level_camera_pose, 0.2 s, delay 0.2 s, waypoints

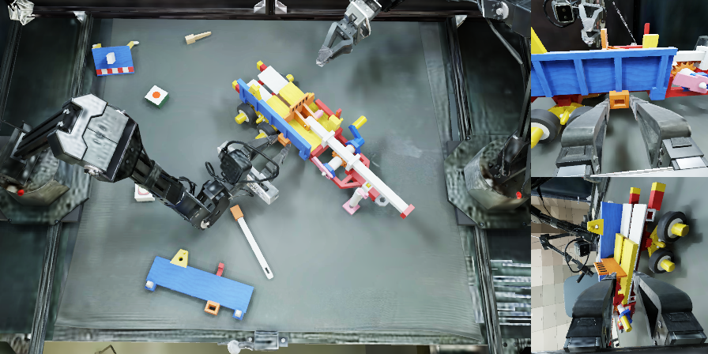R 117 861 583, -74 35 -58, 17 92 34, 18. L 34 932 426, 73 -3 68, 68 -1 -73, 25. Camera 993, 0 93 35, 100 0 0
R529715396426535442517592534018 L509733357573497568568499427025

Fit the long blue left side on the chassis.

R529715396426535443517592534019 L508733357572496569569499428033
